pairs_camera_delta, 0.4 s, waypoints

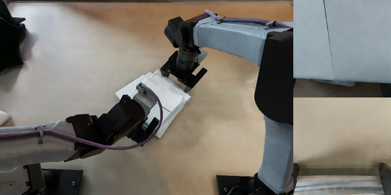R 114 -51 608, 7 39 92, 75 58 -31, 87. L -26 87 544, 46 -16 87, 75 59 -30, 87. Camera 547, -3 -42 -91

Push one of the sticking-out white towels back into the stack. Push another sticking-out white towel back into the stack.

R: position x=-8 y=+7 z=-3 rotation rx=-0.5 ry=-0.4 rz=+0.3 grip=+1 | L: position x=+2 y=-2 z=+1 rotation rx=-0.5 ry=+0.0 rz=+0.4 grip=+1
